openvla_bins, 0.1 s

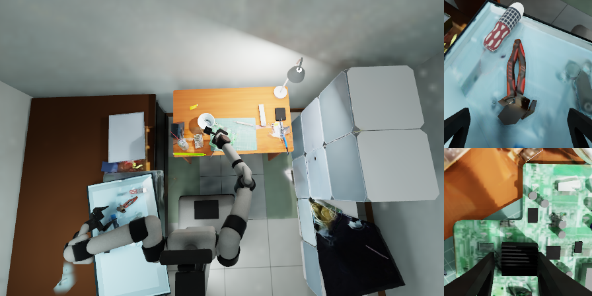R -32 -56 1483, -24 7 97, 45 -88 17, 35. L -629 370 1304, 56 -32 76, 63 76 -14, 82. Camera 1465, 0 -19 -98

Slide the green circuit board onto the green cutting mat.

129 130 125 128 127 126 0 128 128 128 128 128 128 233
